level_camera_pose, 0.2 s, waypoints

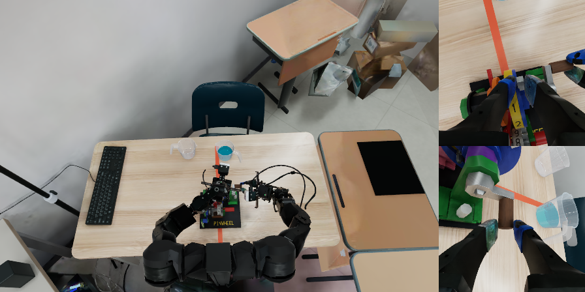R 83 1152 447, -79 47 40, 0 -64 77, 17. L 0 1101 443, 12 84 53, 98 0 -22, 10. Camera 1242, -1 87 50, 100 2 0
R521788362421547540500436577017 L500775361512584553598500478010

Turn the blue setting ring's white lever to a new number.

R520788361421546541501435576003 L500774354512582556598500478003
